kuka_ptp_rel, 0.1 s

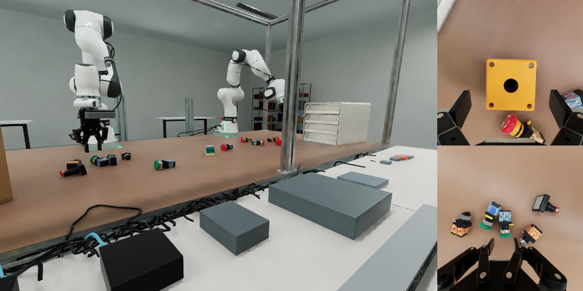R joints -4 6 -8 -151 2 159 -37, 419 -616 66, 1 0 -100, 39 -92 0, 54. L joints -8 12 16 -139 -3 167 -15, 553 613 115, 24 10 -97, 40 -92 0, 88. Camera 1474 -734 245, -78 60 -17, 61 80 1

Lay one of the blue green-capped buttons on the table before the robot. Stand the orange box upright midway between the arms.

R: PTP_REL {A1 0.00, A2 0.38, A3 0.05, A4 0.08, A5 0.13, A6 0.28, A7 -0.08}
R: GRIP(52.9)
L: PTP_REL {A1 0.68, A2 0.98, A3 -0.77, A4 0.17, A5 -0.46, A6 0.83, A7 0.50}
L: GRIP(89.0)
